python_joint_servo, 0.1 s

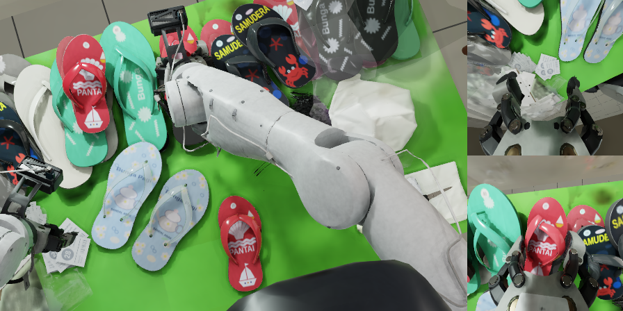R joints -6 -108 -60 -29 76 29 7, 608 32 60, 61 5 -79, 0 -100 -7, 80. L joints 65 -18 -53 -113 23 -4 -69, 337 339 139, 14 -10 -99, -60 -80 0, 88. Camera 217 28 1181, 15 -4 -99, -26 -96 0
right.servo_j([-0.103, -1.889, -1.049, -0.515, 1.320, 0.506, 0.123])
right.gripper.move(0.080)
left.servo_j([1.134, -0.306, -0.926, -1.980, 0.401, -0.068, -1.198])
left.gripper.move(0.088)

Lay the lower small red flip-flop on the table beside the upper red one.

right.servo_j([0.003, -1.847, -1.007, -0.699, 1.359, 0.541, 0.047])
right.gripper.move(0.040)
left.gripper.move(0.089)
